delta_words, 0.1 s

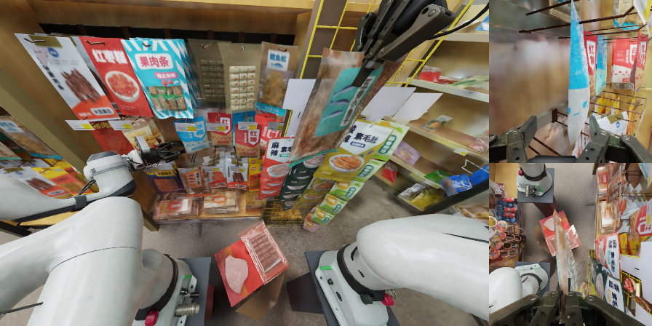R 209 55 287, -17 99 -2, -10 0 100, 4. L -318 453 575, 77 8 63, 63 0 -78, 71. Camera 1217, 2 70 72, 100 -3 0

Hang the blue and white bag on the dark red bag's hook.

R right 0 close 4 L right 7 down 1 near 26 tipaway 0 close 1
